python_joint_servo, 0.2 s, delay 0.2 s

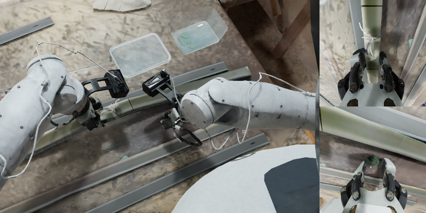R joints -45 -57 21 -106 -47 48 72, 375 -71 17, 33 11 -94, 31 -95 0, 46. L joints 26 -54 -15 -82 37 -43 -54, 435 122 41, 2 -33 -94, -100 -4 0, 36. Camera 70 195 859, 37 -27 -89, -39 -91 11
right.servo_j([-0.780, -1.002, 0.360, -1.851, -0.825, 0.845, 1.265])
right.gripper.move(0.046)
left.servo_j([0.456, -0.943, -0.268, -1.426, 0.650, -0.752, -0.948])
left.gripper.move(0.036)

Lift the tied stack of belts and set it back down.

right.servo_j([-0.792, -1.007, 0.362, -1.839, -0.820, 0.835, 1.249])
left.gripper.move(0.027)
